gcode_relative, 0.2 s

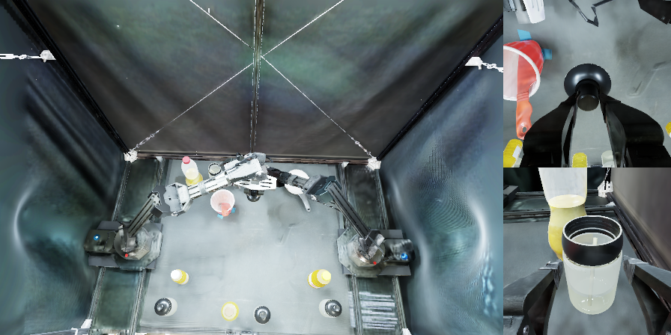R 326 151 69, 5 99 -13, 100 -5 0, 62. L 175 -9 199, -1 2 -100, -8 -100 -2, 22. Camera -221 8 1250, 44 -1 -90, 3 -100 2

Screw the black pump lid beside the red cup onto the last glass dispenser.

T1 G91 G1 X1.5 Y-0.6 Z10.7 A0.0 B0.0 C0.0 S45.9
T2 G91 G1 X0.0 Y0.0 Z0.0 A0.0 B0.0 C0.0 S0.0
